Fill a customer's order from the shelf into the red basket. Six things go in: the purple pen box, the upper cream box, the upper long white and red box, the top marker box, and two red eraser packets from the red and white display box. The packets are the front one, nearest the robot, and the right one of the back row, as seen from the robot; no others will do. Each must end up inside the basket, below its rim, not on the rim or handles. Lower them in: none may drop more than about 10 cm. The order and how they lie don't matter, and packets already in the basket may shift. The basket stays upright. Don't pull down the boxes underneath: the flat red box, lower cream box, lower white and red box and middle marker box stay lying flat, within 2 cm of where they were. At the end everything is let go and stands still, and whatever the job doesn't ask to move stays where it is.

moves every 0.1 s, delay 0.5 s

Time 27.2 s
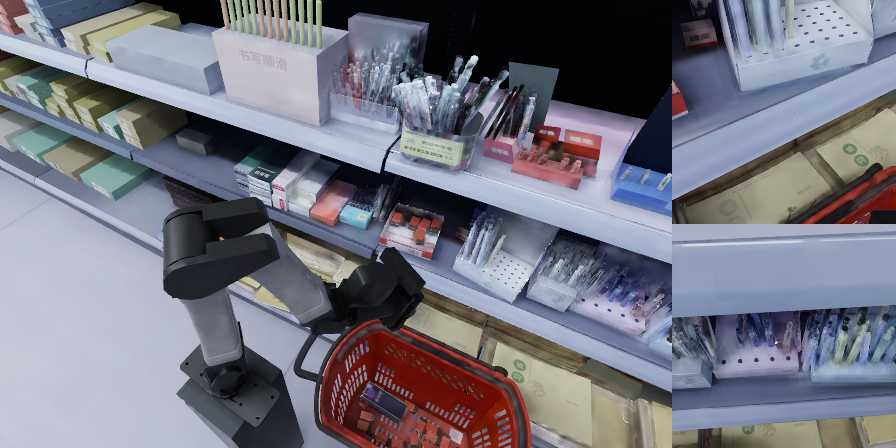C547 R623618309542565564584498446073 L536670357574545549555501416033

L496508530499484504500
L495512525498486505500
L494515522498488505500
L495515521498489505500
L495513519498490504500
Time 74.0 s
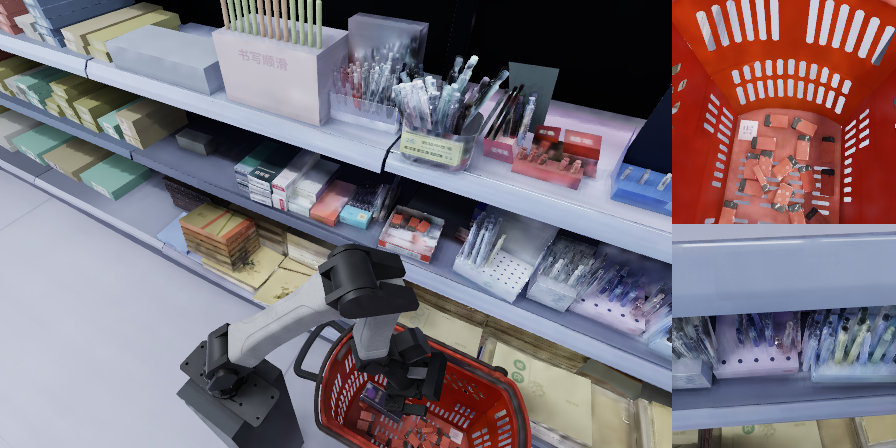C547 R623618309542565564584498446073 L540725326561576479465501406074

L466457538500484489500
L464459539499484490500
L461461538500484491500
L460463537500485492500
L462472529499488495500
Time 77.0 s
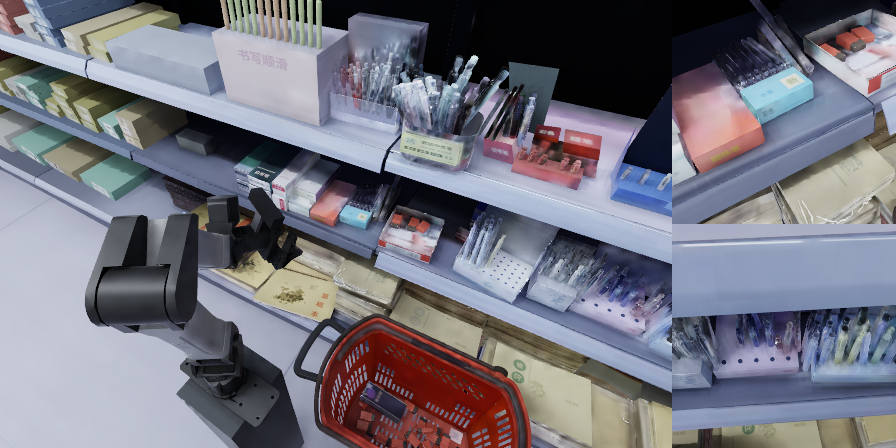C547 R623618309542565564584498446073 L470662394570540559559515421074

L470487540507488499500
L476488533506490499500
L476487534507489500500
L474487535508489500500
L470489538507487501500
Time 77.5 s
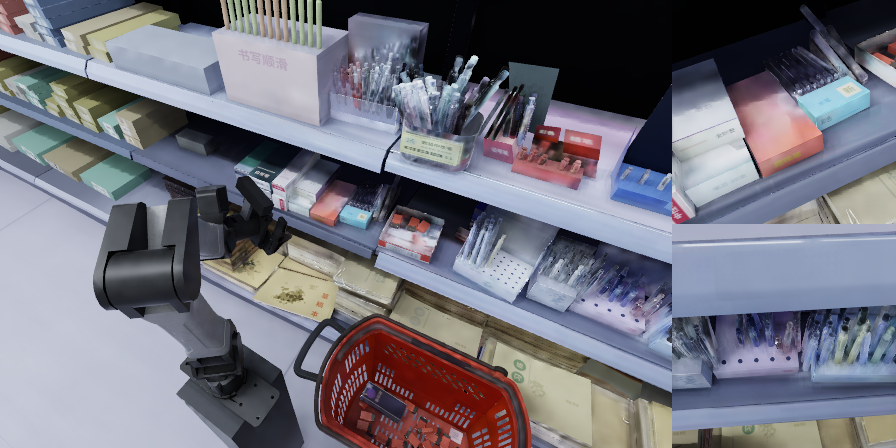C547 R623618309542565564584498446073 L462658404564535568566520427074

L472490535507488501500
L476490530506489500500
L479491526505491500500
L480493523504492500500
L482494521504492500500
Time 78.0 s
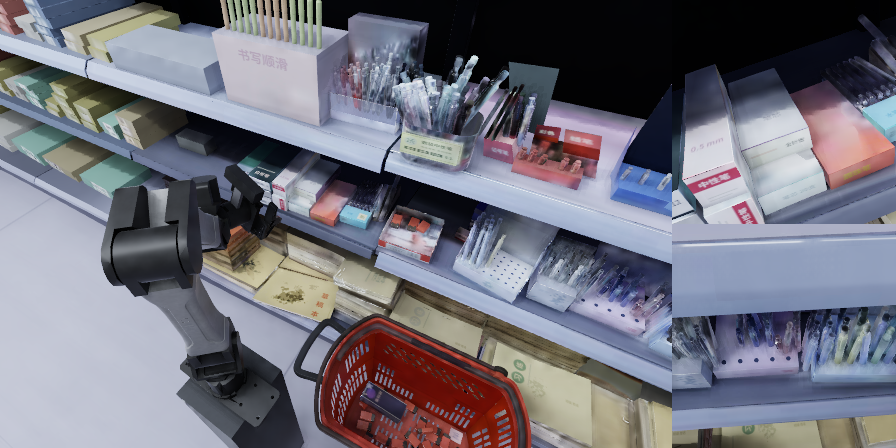C547 R623618309542565564584498446073 L454655415557529577573525436074

L484496518503493500500
L485497516502494500500
L485497515502494499500
L485497515502494499500
L486498515502494499500
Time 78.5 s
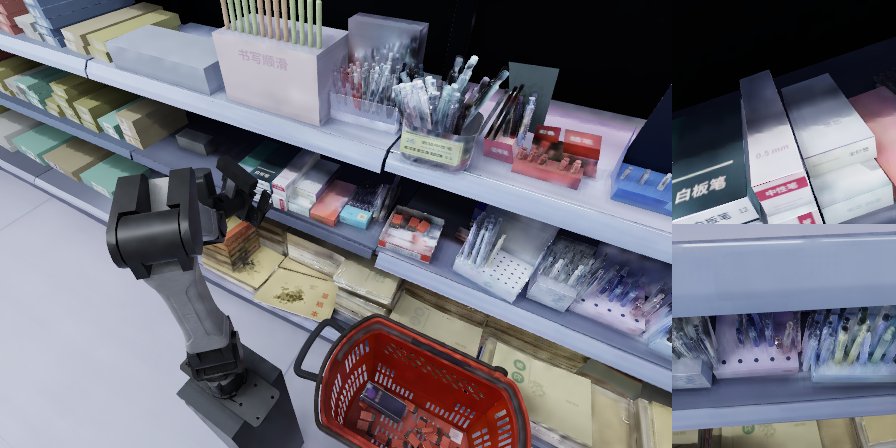C547 R623618309542565564584498446073 L448653423550525583578530445074

L488499512501495499500
L490499510501495500500
L491499508500496500500
L492499508500496499500
L493500507500497499500
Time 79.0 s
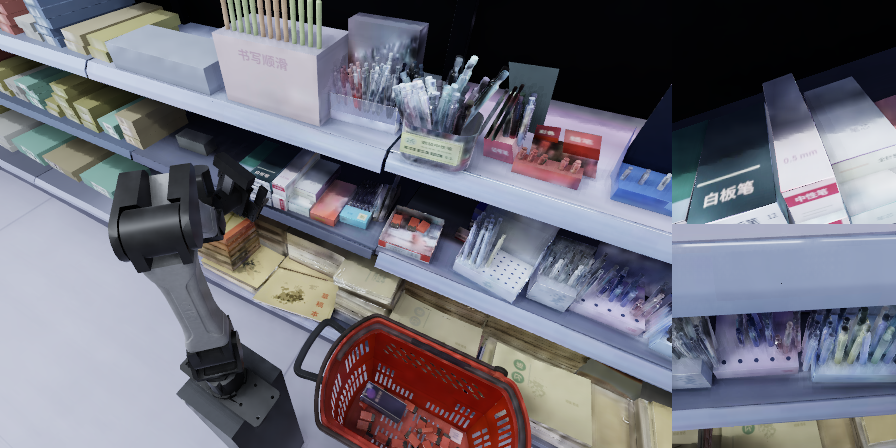C547 R623618309542565564584498446073 L445652427546522586580532449074

L493500507500497499500
L493500506
L495501503
L497500501
hold
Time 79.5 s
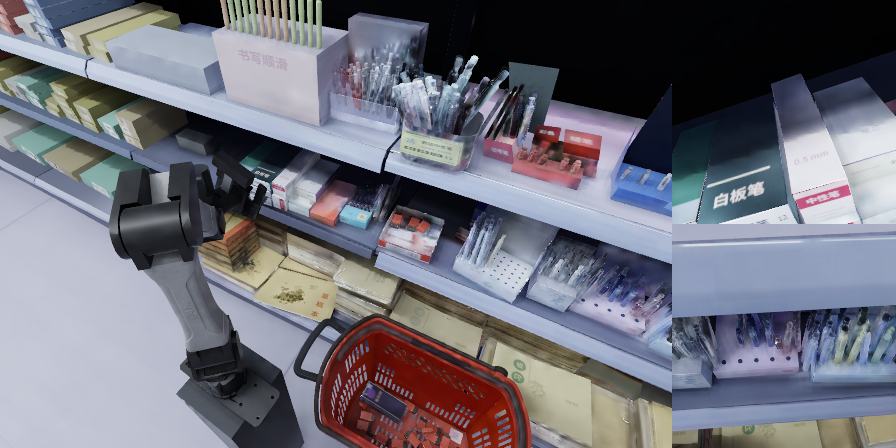C547 R623618309542565564584498446073 L444651428545521587580533450074

hold
hold
L506501508
L511500515
L513500520
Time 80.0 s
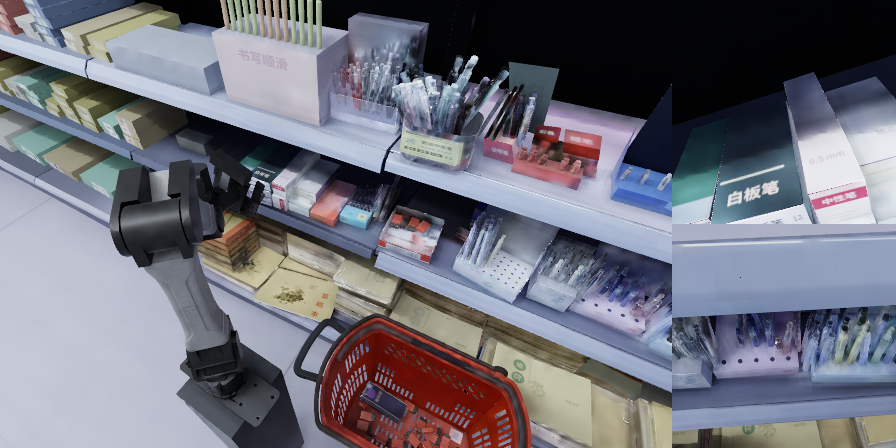C547 R623618309542565564584498446073 L442651429543521588582532453074

L515499519500501500500
L511500515
L508501512
L507502509
L508503508
L509503507
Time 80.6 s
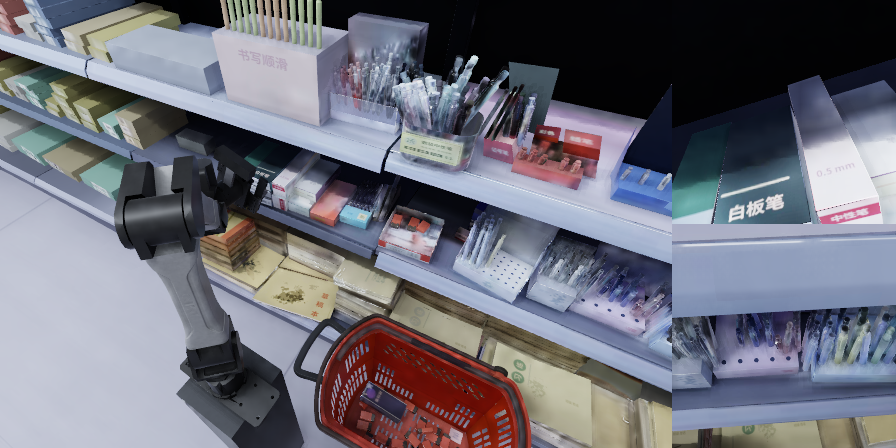C547 R623618309542565564584498446073 L444651434543521588582532453074

L508503507
L508504507
L507504506
L507505503
L506505500497501499500
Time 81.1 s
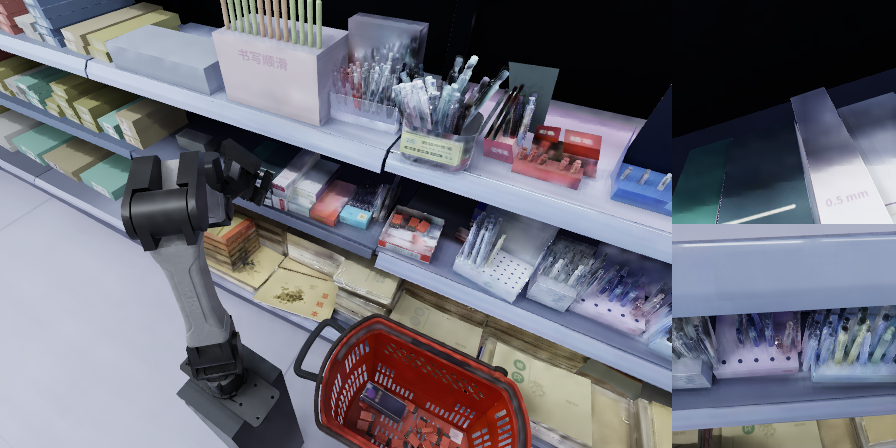C547 R623618309542565564584498446073 L446651439543520588582533453074

L506505499497501499500
L506505499497501500500
L506505499497501500500
L505505498
L504505498
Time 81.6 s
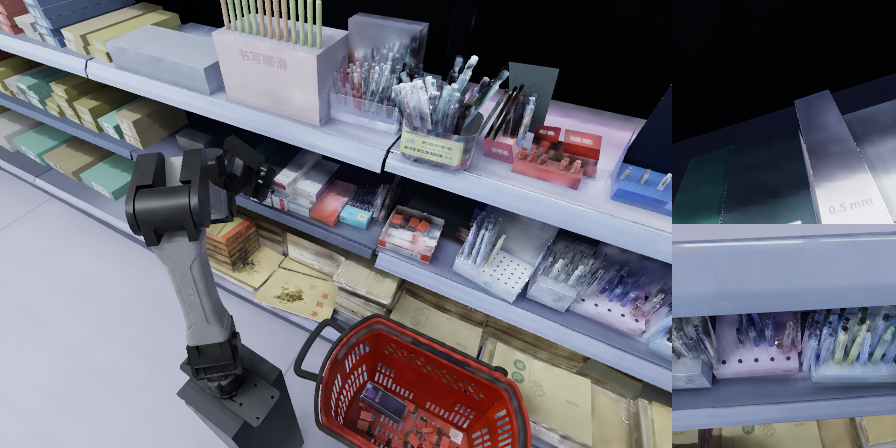C547 R623618309542565564584498446073 L447650442542519588582533453074

L502505497
L502504498
L501502498
hold
hold
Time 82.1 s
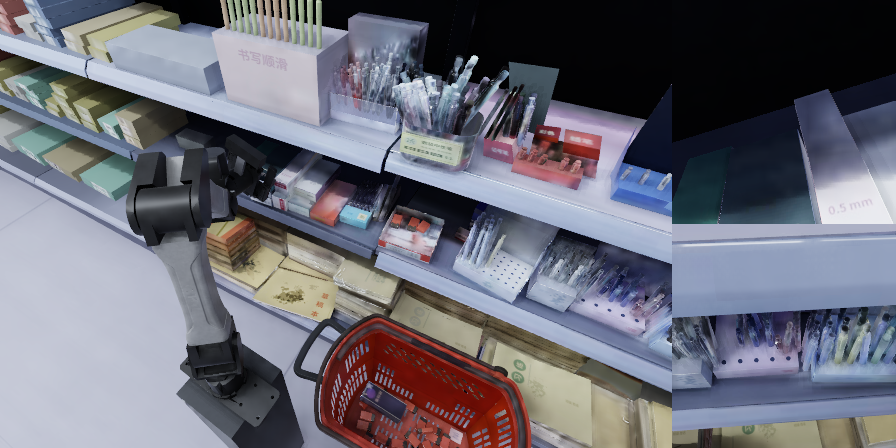C547 R623618309542565564584498446073 L448650443542520588582533453074

hold
hold
L496499501500500499500
L492500503500500497500
L490500504499499496500
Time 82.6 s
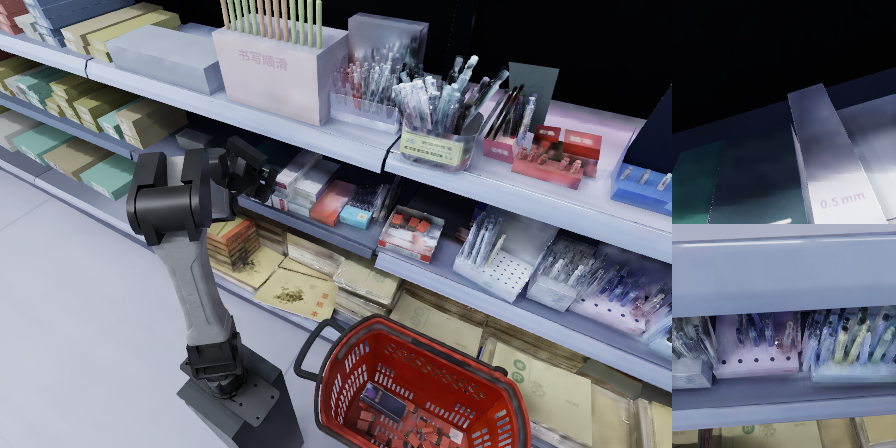C547 R623618309542565564584498446073 L448652442543522588582531452074

L490500505498499494500
L491499505498499494500
L493498504498499493500
L496499502498500494500
L497499501499500496500
L497499501
L497499502
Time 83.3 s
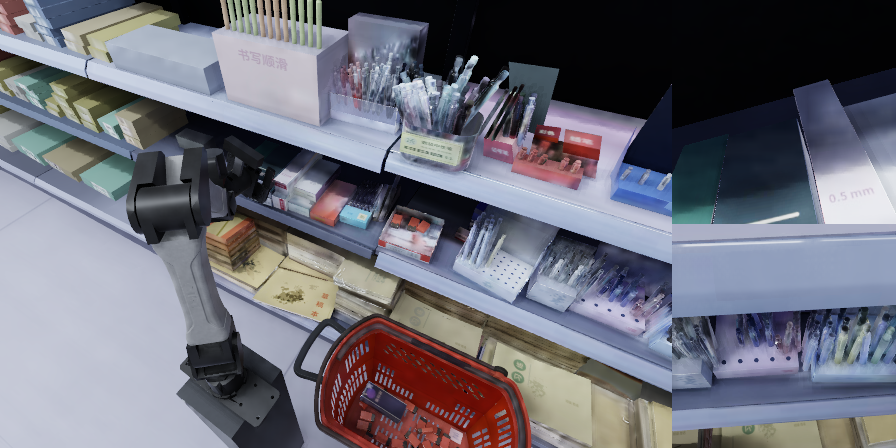C547 R623618309542565564584498446073 L446653443542522588583528453074

L497499502498499495500
L496500502497499493500
L496500501496498492500
L496500501496499491500
L496501502496499492500
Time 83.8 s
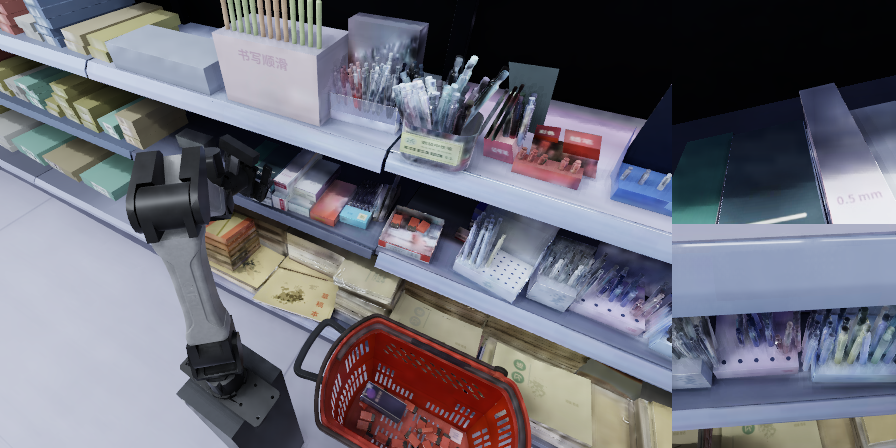C547 R623618309542565564584498446073 L446653443543522588585524453074

L497501502496499492500
L497502502497499493500
L497502501497499494500
L497504501498499494500
L497504501498498495500
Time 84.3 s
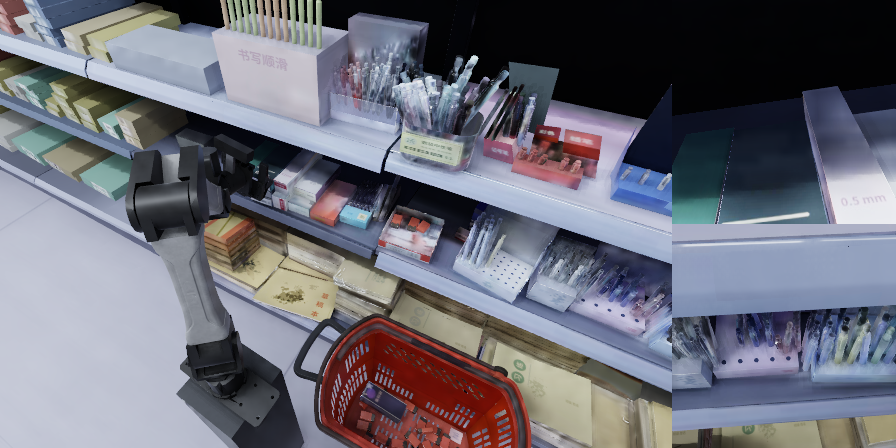C547 R623618309542565564584498446073 L445653443544522587587515452074

L499505501498498495500
L501504501499498496500
L501501501501498498500
L501498501
L500498501
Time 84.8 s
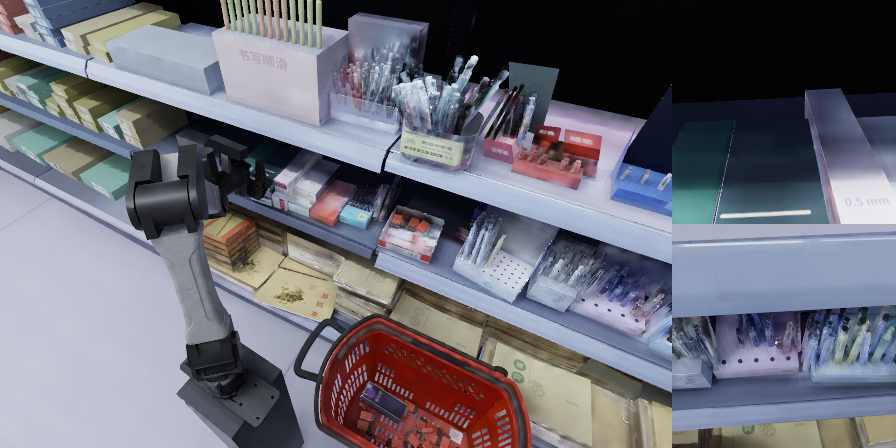C547 R623618309542565564584498446073 L445655443545522586588504453074

L499498501
L499498501502498500491
L499499501502499500491
L499499500502499500481
L499499500502499501481
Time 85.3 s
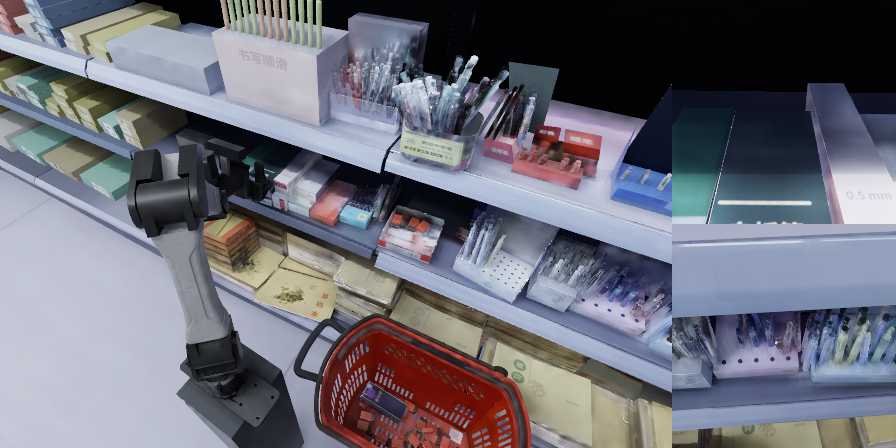C547 R623618309542565564584498446073 L445657443545523586589499454074

L500499500501499501483
L499499500501500501484
L500499500501500500491
L500499500500500500491
L498494499500500500491
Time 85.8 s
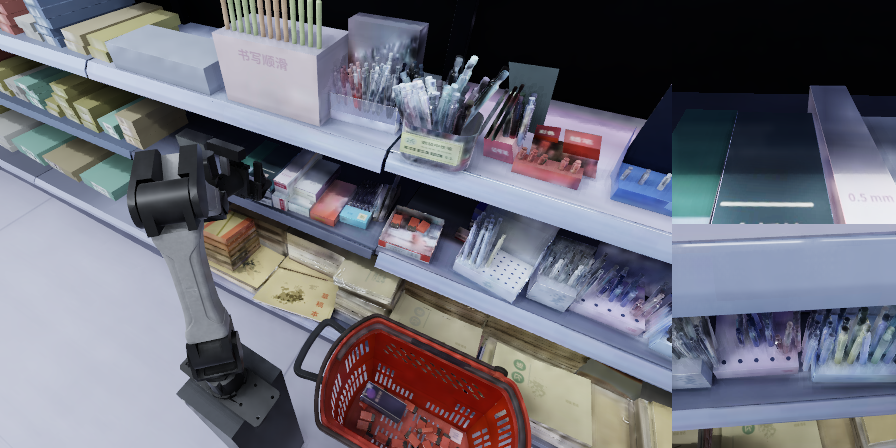C547 R623618309542565564584498446073 L445656443545522587589499455066

L496490497
L495484495
L496478494
L496478494
L497480496
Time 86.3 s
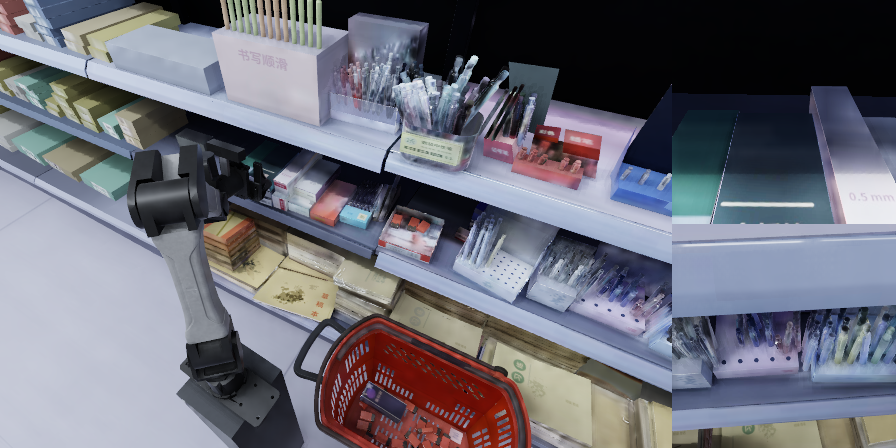C547 R623618309542565564584498446073 L444656443544521587589500455065

L498481498
L498482499503501501490
L498482499503501501490
L498482499503501501490
L499483500504501501490
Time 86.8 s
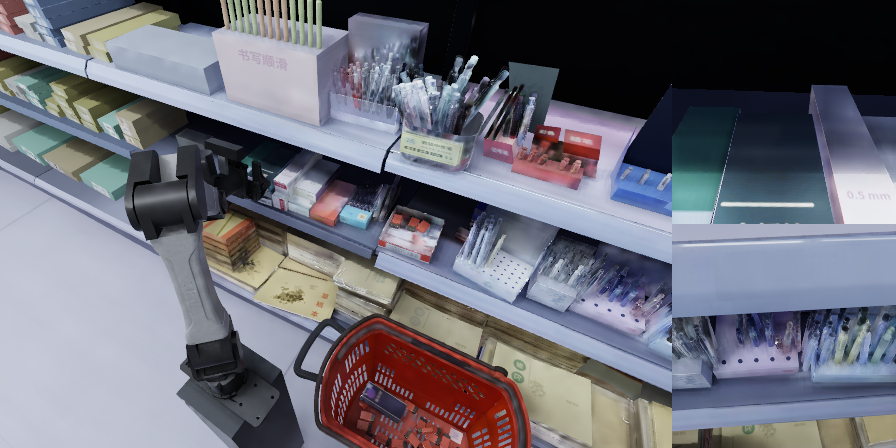C547 R623618309542565564584498446073 L444655442544524587590498456065

L500485501504501501490
L501490502503501501490
L501495502
L501498502
L501498501
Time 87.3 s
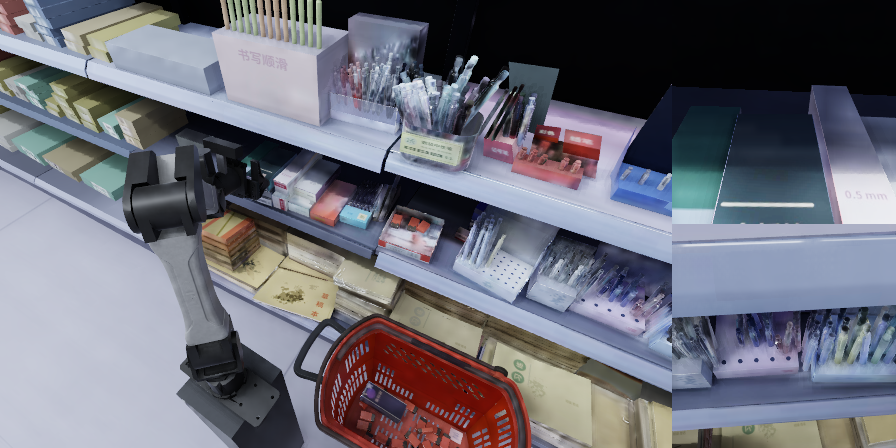C547 R623618309542565564584498446073 L443654441543524587590497456065

L501498501
L501498502
L500498502
L500498502
L500498502
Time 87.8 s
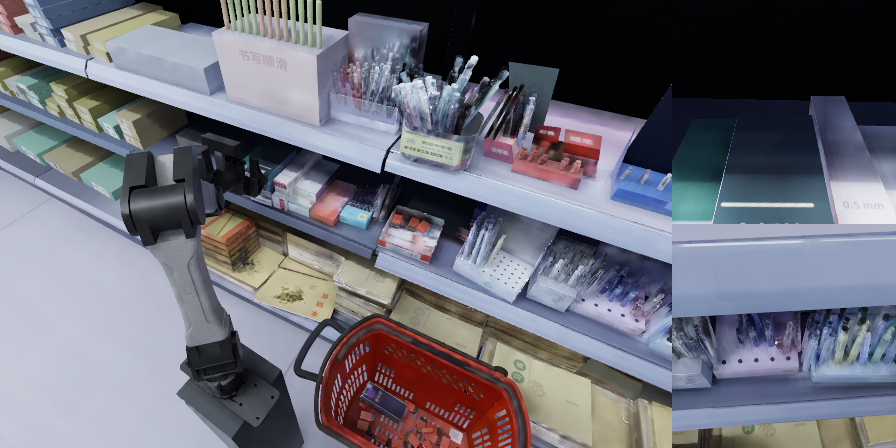C547 R623618309542565564584498446073 L443651441544523587589499455065

L500498502
L500499502
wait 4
L496490490
L492479480
L491467461500504500490
L493461444499507501490
L504476440497512501490
L516497441493515500490
L524517443489518499490
L522529455487514497490
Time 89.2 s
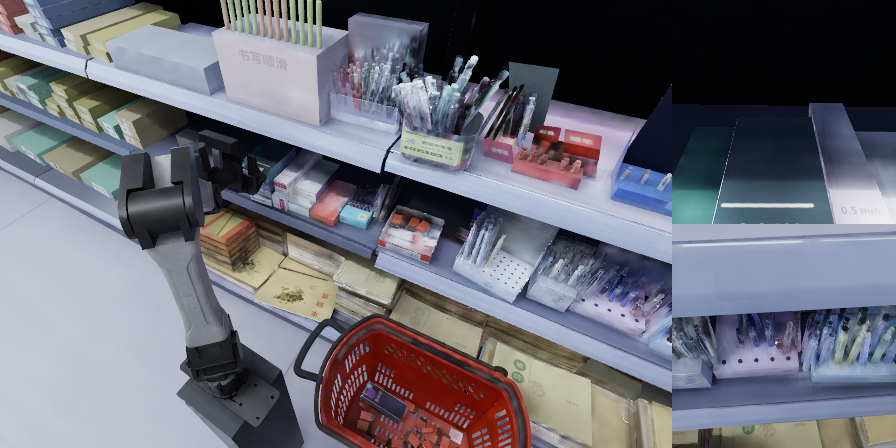C547 R623618309542565564584498446073 L442647440544521587589500455065

L525530455488515497490
L526527455490515498490
L529524451491518499490
L532522449492519499490
L533522448492520499490
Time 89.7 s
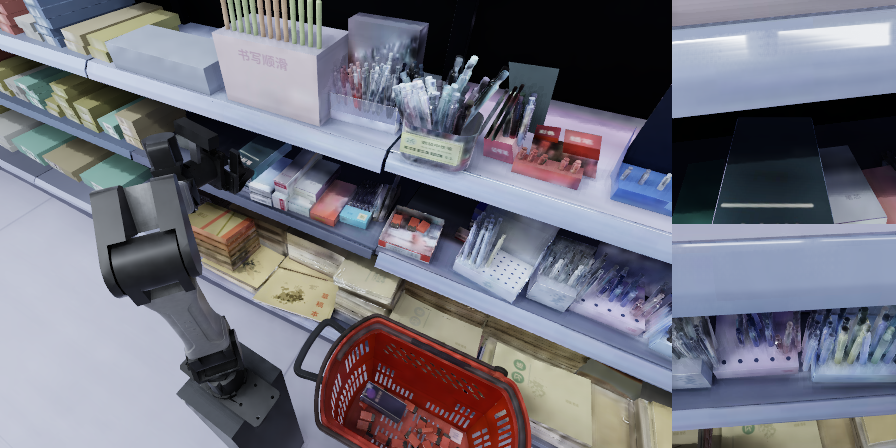C547 R623618309542565564584498446073 L442631422554518582583508444065

L535525446492520499490
L527524457491515498490
L528525456491516498490
L530526454491517498490
L534526448491519498490
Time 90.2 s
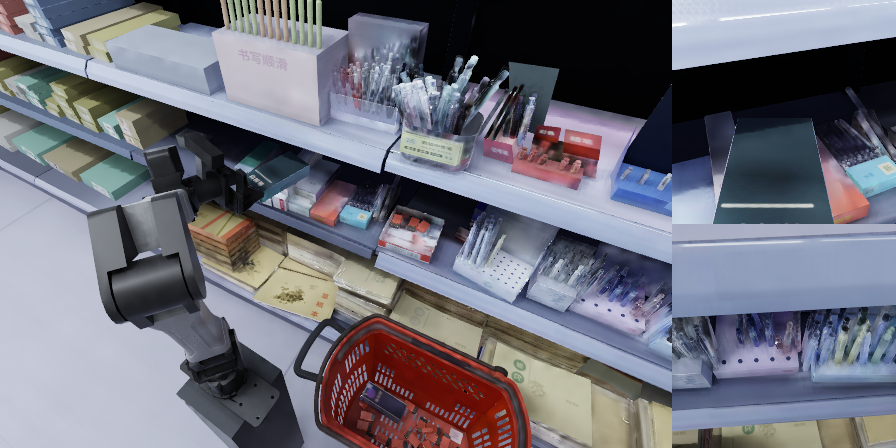C547 R623618309542565564584498446073 L450634409567522570571507430065

L537527445491520498490
L537528444491521499490
L537530443490520499490
L528524454491515498490
L527525454491514498490
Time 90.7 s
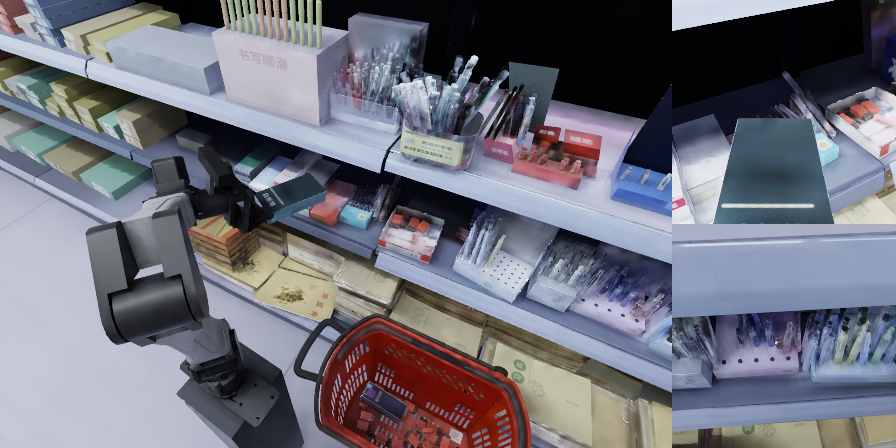C547 R623618309542565564584498446073 L458638397578526557557509418065

L528525456492514499490
L532529452492516500490
L526525458492513500490
L522528461492511502490
L522531463493511504490
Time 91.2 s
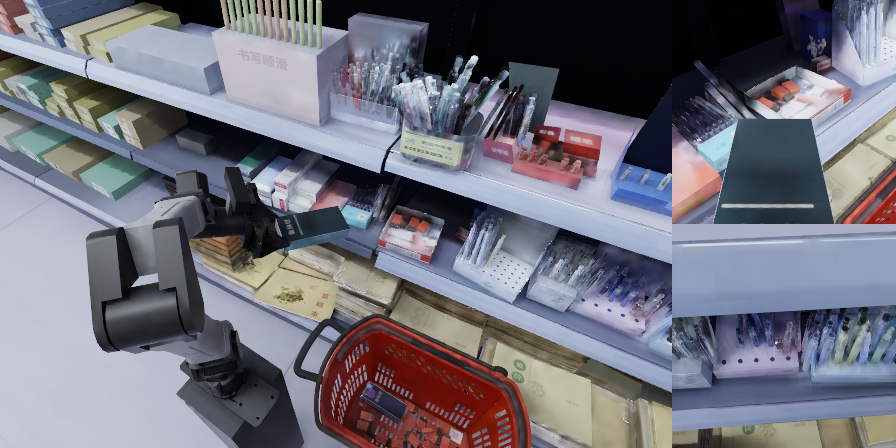C547 R623618309542565564584498446073 L469645384587532538537509408065

L525536461493512506490
L519531468493509505490
L516532473494508506490
L517534475495507507490
L521539471495509508490
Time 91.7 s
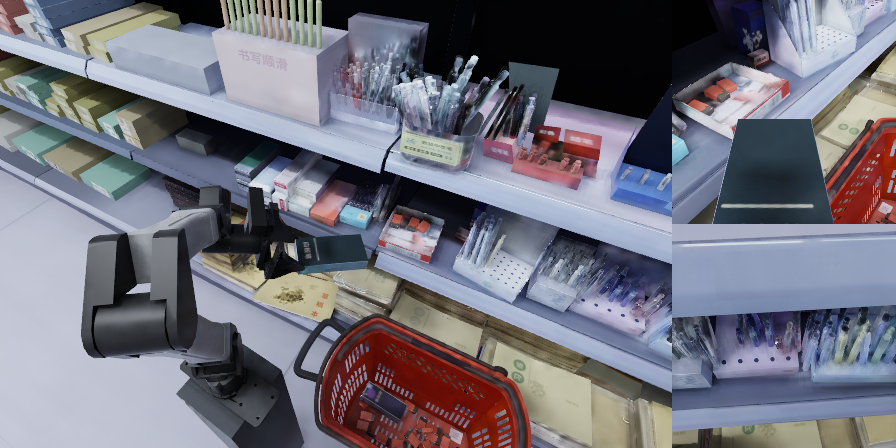C547 R623618309542565564584498446073 L479651373592534522520509402065

L516535473493506507490
L513536478494505508490
L514539481496505509490
L517544477496507510490
L512538478495504509490
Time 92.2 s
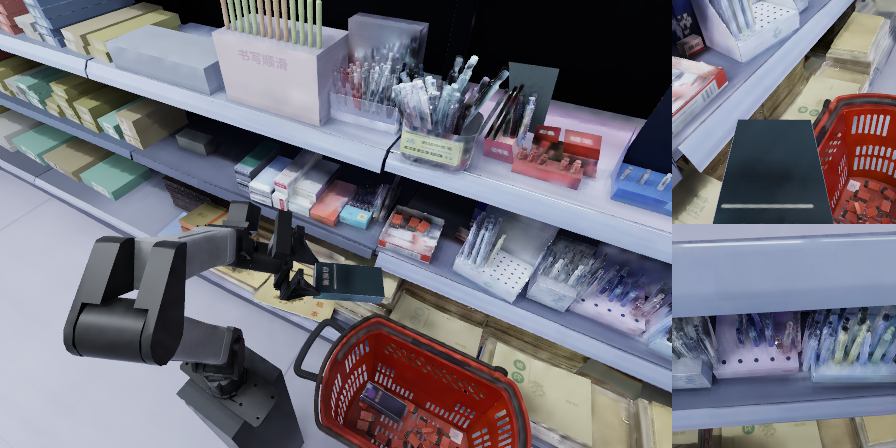C547 R623618309542565564584498446073 L489660363591540506502511401065

L511537481496503509490
L513537484499504509490
L516543481499506511490
L509537482498504510490
L508536483499503509490
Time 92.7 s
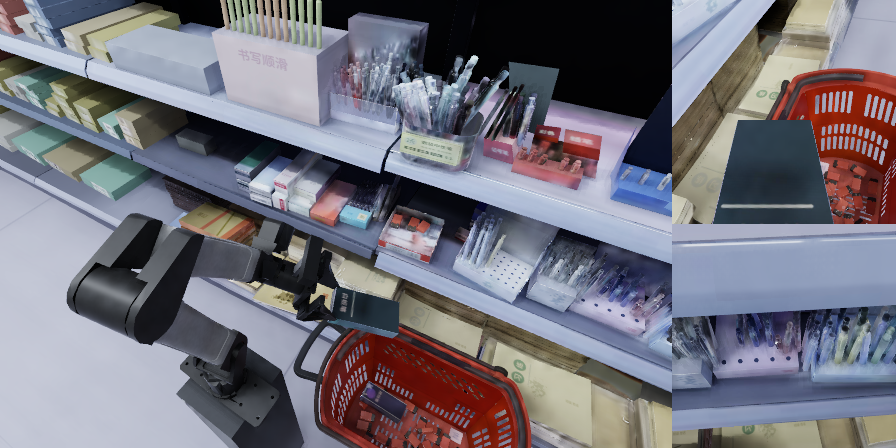C547 R623618309542565564584498446073 L498672355588548492487509401065

L510536484500503509490
L513542481500505511490
L509535483499504510490
L510533489501503508490
L512533491502503507490
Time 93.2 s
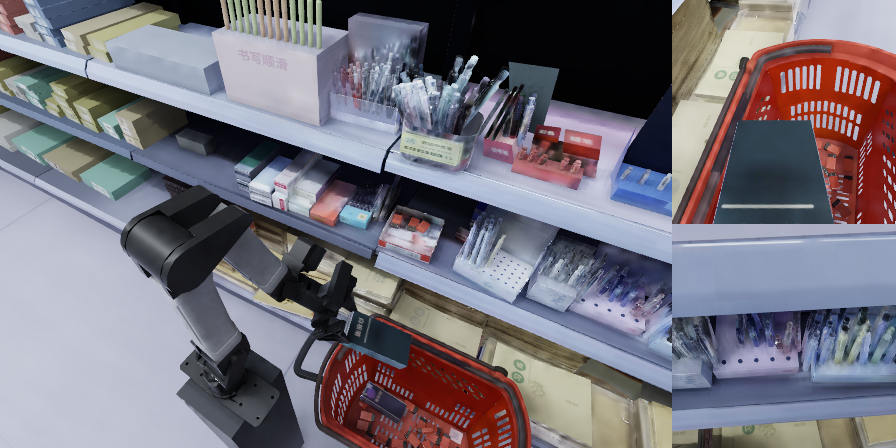C547 R623618309542565564584498446073 L506684348581556483474507404065

L513540488502504509490
L507534486500503509490
L503536486500502509490
L502539487501502510490
L504546486501503511490
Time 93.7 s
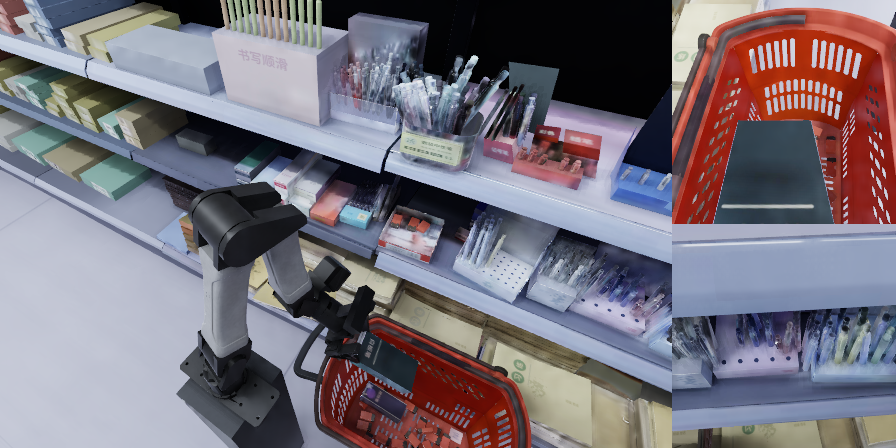C547 R623618309542565564584498446073 L513696342574563476464506407065

L499538485500503510490
L496538487500502510490
L494541487501501510490
L495549486501502512490
L491541486500501511490
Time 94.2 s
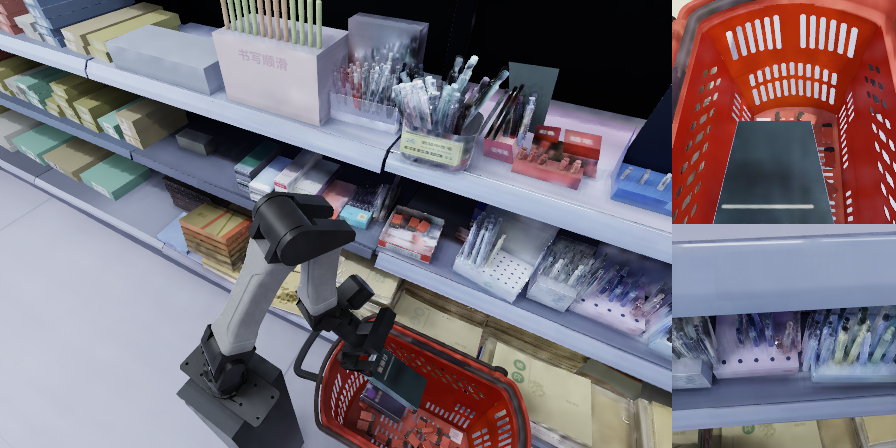C547 R623618309542565564584498446073 L520709338567568472456506410065

L488541487500500511490
L487543489501500511490
L488551488502500512490
L484542488501500511490
L481542488501499511490
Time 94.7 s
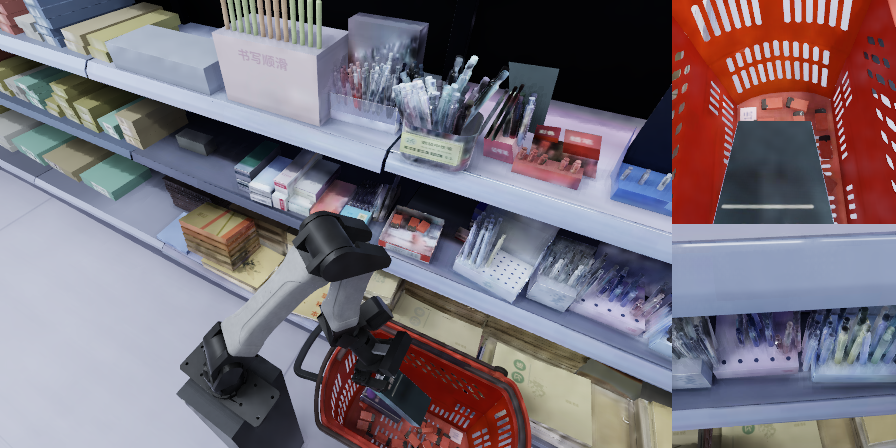C547 R623618309542565564584498446073 L526723334560573469449505414065

L480544490501498511490
L482548492501498511490
L479543491501499511490
L476537491501498511490
L475532492500498511490
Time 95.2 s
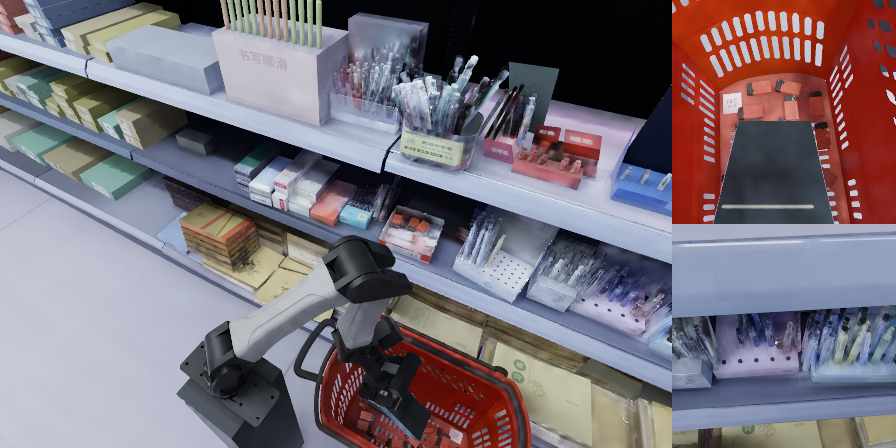C547 R623618309542565564584498446073 L529737331555577469446505416065

L475529493500498510490
L475526493500498510490
L473524493500498510490
L472522492500498510490
L472522492500498510490
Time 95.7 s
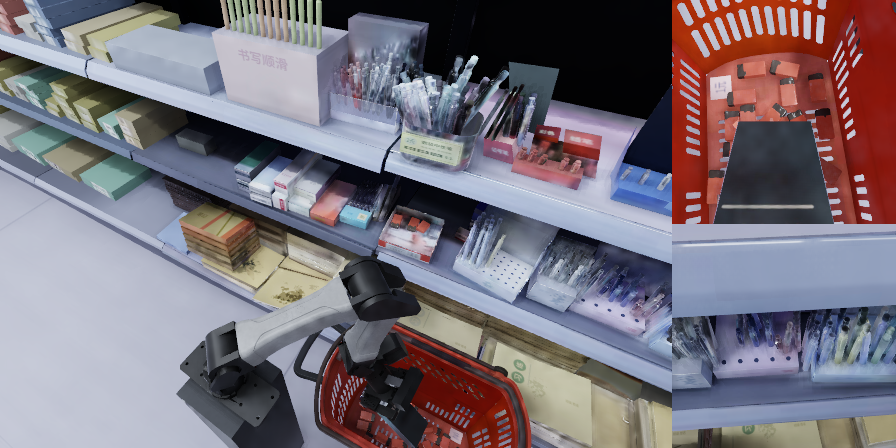C547 R623618309542565564584498446073 L530751330552580470445505417065

L472521493499498510490
L472521493499498509490
L472519494499498509490
L471516493499498509490
L472514494499498509490
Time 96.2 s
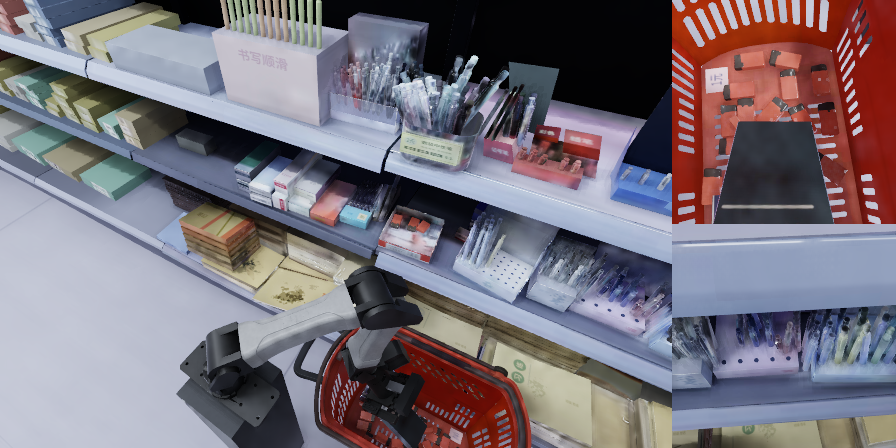C547 R623618309542565564584498446073 L531756329551581471445505417065

L473512494499498509490
L473512494499498509490
L473512494499498509490
L472512494499498509490
L474511494499498509490
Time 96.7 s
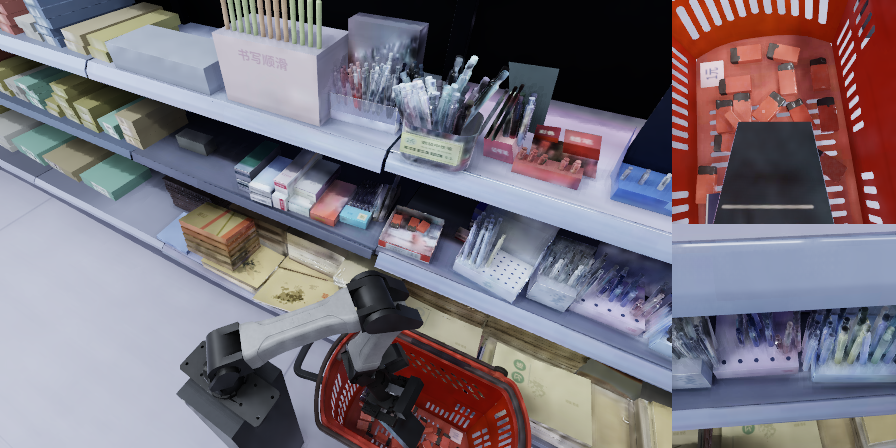C547 R623618309542565564584498446073 L530759329550582471445505417065

L479508495499499507490
L487504496499499505490
L493502498
hold
L502499501
L502499501
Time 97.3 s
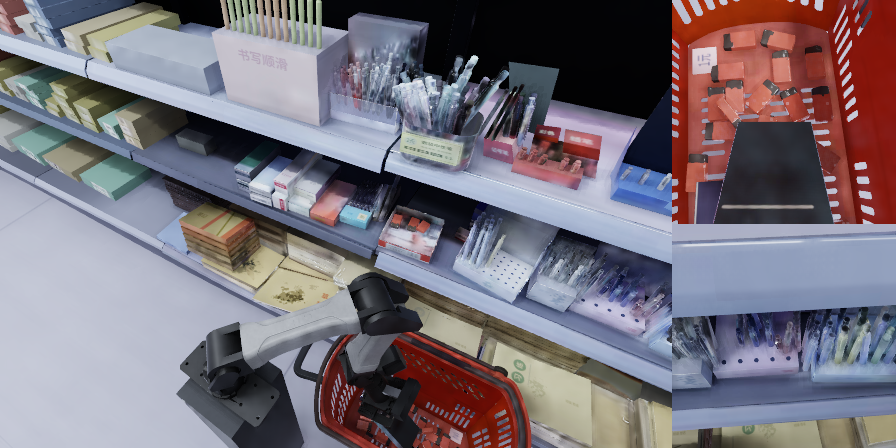C547 R623618309542565564584498446073 L527761328547584472446502416065

L502499500
L502499500
L502499500
L502499500
L502499500
L502499500
L502499501
L502499501501500499514
L502499501500500499510
L502499500500501499507
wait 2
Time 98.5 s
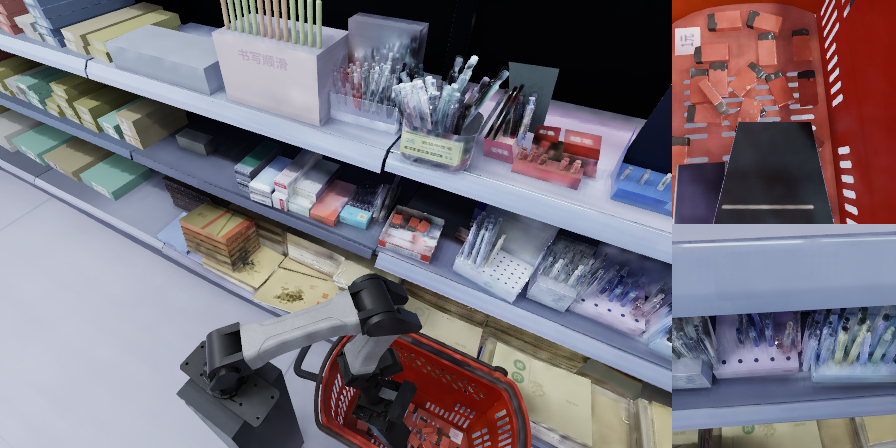C547 R623618309542565564584498446073 L523762327544585472447499415065

hold
hold
hold
hold
hold
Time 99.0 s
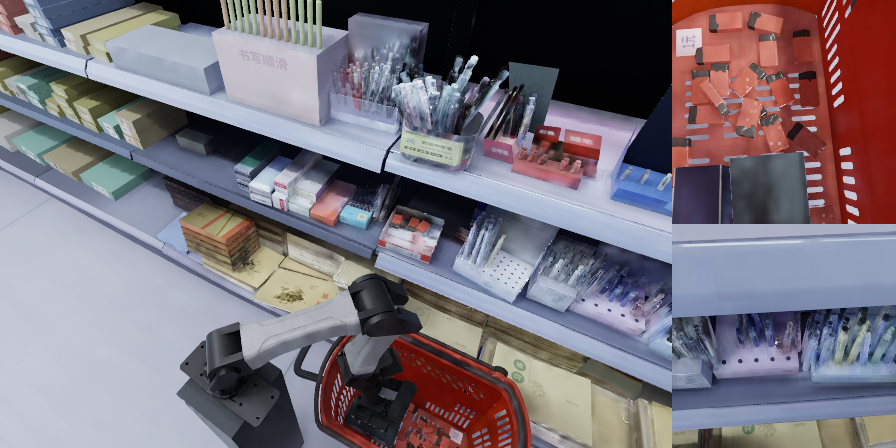C547 R623618309542565564584498446073 L524762328544585472447500415074

L500486504500498498491
L499473507499497497491
L500451511498494493495
L503437516497492491500
L504430520497490488500
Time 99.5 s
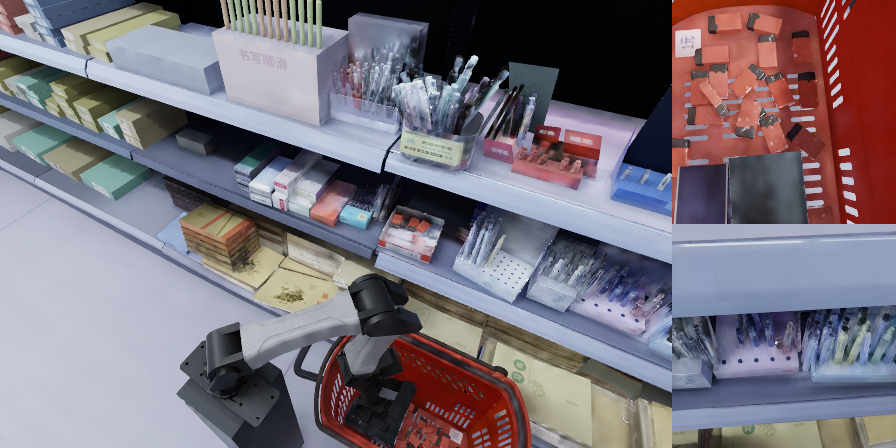C547 R623618309542565564584498446073 L524762327544585471446499416074

L504429521497489487500
L499432522496487487500
L492435522496486488500
L487438525496484488500
L484439526497483488500
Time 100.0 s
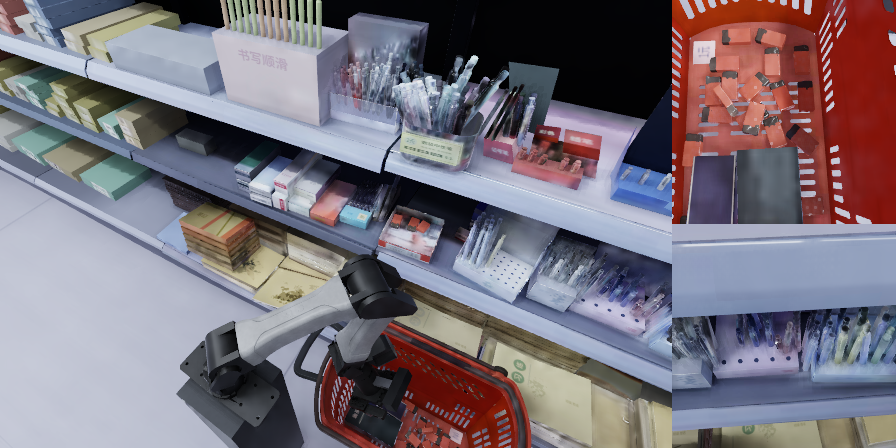C547 R623618309542565564584498446073 L521748330549583472451499413061

L481442529497482489500
L478444530497482489500
L474447533497481489500
L467452530496480491500
L462459526494480493500
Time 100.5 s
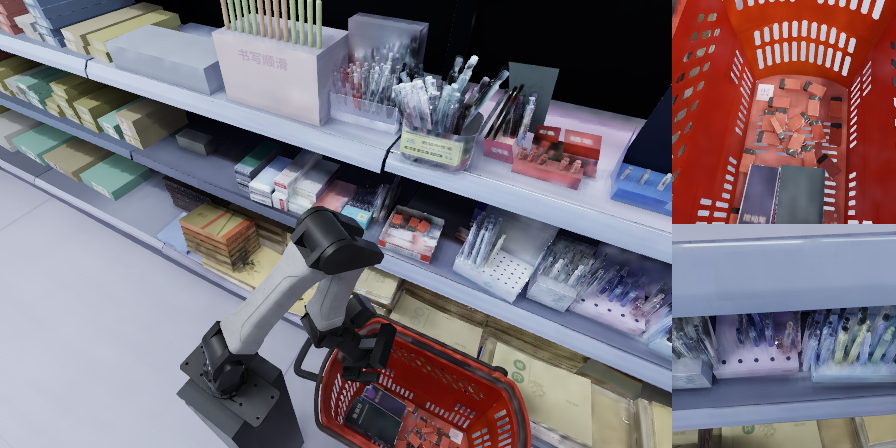C547 R623618309542565564584498446073 L517720340565573481468504405061

L461464523493480494500
L460468522492481494500
L459471521491481494500
L459475520491481493500
L461477521490481493500
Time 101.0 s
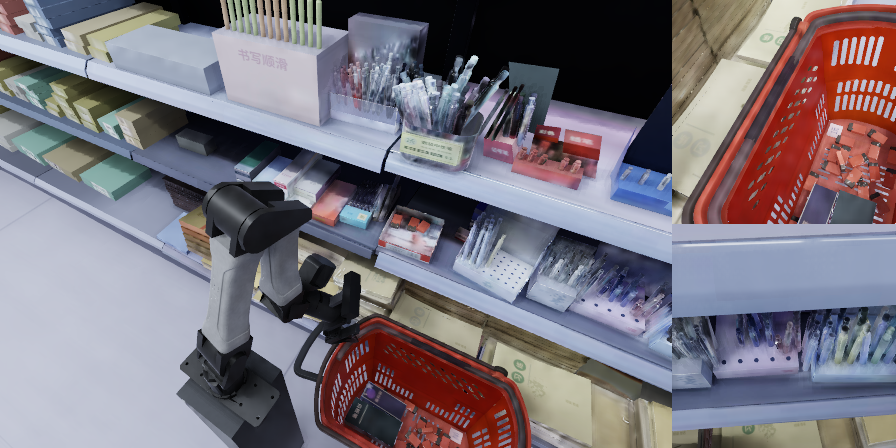C547 R623618309542565564584498446073 L507695357581559504497511401061

L468481519491483493500
L473483520492485493500
L478484520494487493500
L478485522495486493500
L478483526496486493500
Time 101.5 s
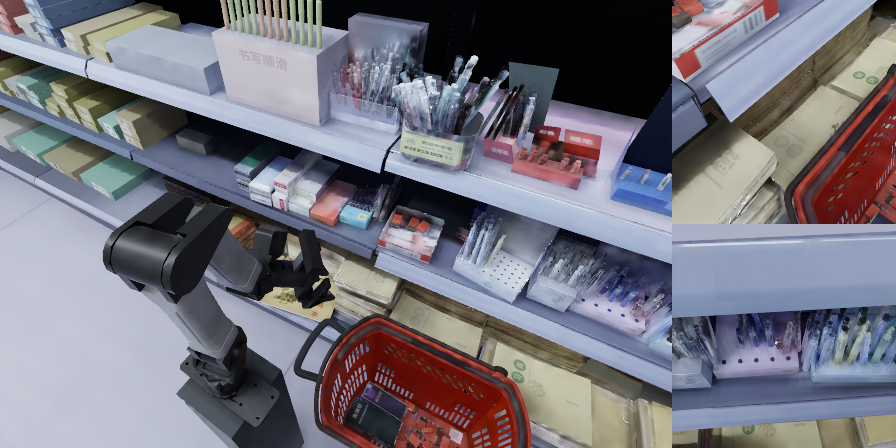C547 R623618309542565564584498446073 L491677373583547531528512405061

L478482527498486493500
L477482531499485493500
L477483533500485493500
L477484534500485493500
L476485537501484493500
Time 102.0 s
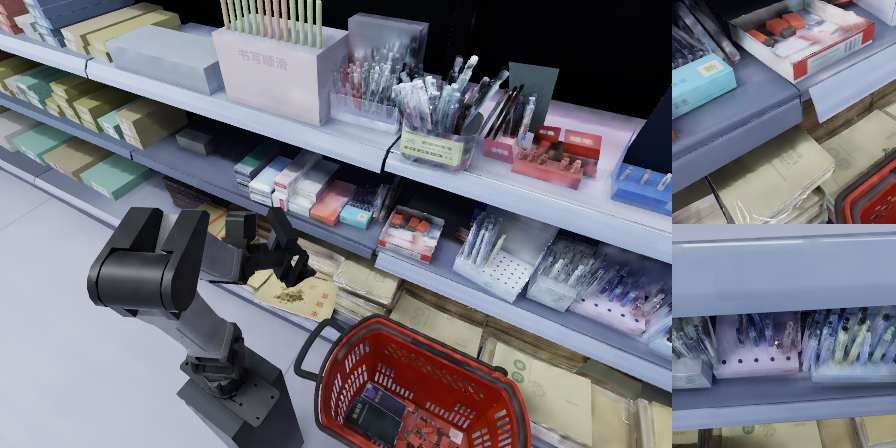C547 R623618309542565564584498446073 L480670384578541547549507413061

L475486539502483494500
L474487539502482494500
L471487542503481495500
L471488542503481495500
L472489539503482495500
